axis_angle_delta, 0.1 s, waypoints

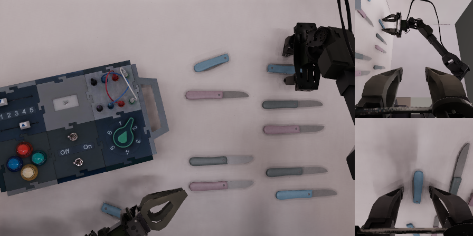R 490 -378 13, -2 1 -100, -100 5 2, 59. L 216 -76 194, 50 -87 0, 0 1 100, 44. Camera 301 -4 844, 8 -11 -99, -4 -99 11

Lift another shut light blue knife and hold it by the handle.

right position: 0.9 0.8 0.5; rotation: -0.30 -0.82 0.48 1.6; gripper: 0.2
left position: 0.0 0.0 0.0; rotation: 0.95 -0.11 0.28 0.3; gripper: 4.4
